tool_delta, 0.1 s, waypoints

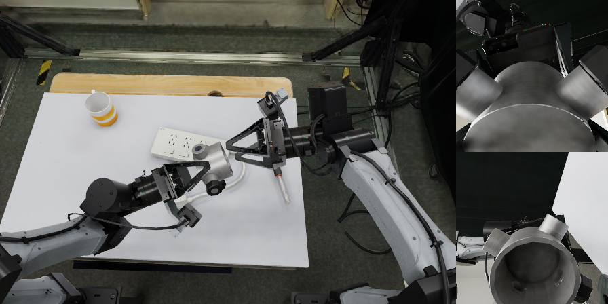R 26 547 264, -98 21 -6, 19 96 21, 98. L -38 570 238, 92 -23 32, 8 90 43, 72. Camera 832, 1 90 43, 100 -1 0

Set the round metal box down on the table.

R498500500499498501501 L501500500500500500483
